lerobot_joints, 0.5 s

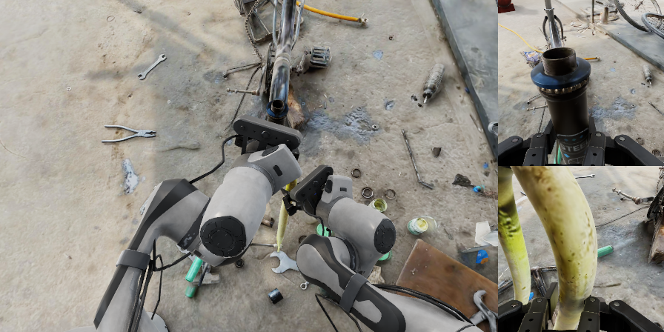R joints 65 -29 -44 -156 17 173 -49, 481 -78 315, 45 54 -71, 76 -65 -1, 32. L joints 14 -33 -42 -128 -4 157 -21, 524 -11 574, 82 -15 -55, -18 -98 0, 38. Camera 163 -11 1253, 37 6 -93, 16 -99 0
{"right_j1.pos": 64.9, "right_j2.pos": -29.3, "right_j3.pos": -43.7, "right_j4.pos": -156.1, "right_j5.pos": 17.3, "right_j6.pos": 173.1, "right_j7.pos": -48.9, "right_grip.pos": 36, "left_j1.pos": 14.2, "left_j2.pos": -32.6, "left_j3.pos": -42.1, "left_j4.pos": -128.0, "left_j5.pos": -4.0, "left_j6.pos": 156.6, "left_j7.pos": -21.5, "left_grip.pos": 43}

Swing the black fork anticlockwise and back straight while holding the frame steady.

{"right_j1.pos": 61.9, "right_j2.pos": -27.8, "right_j3.pos": -39.1, "right_j4.pos": -158.9, "right_j5.pos": 18.3, "right_j6.pos": 178.3, "right_j7.pos": -44.6, "right_grip.pos": 0, "left_j1.pos": 14.2, "left_j2.pos": -33.9, "left_j3.pos": -42.8, "left_j4.pos": -131.0, "left_j5.pos": -3.9, "left_j6.pos": 164.1, "left_j7.pos": -22.0, "left_grip.pos": 0}
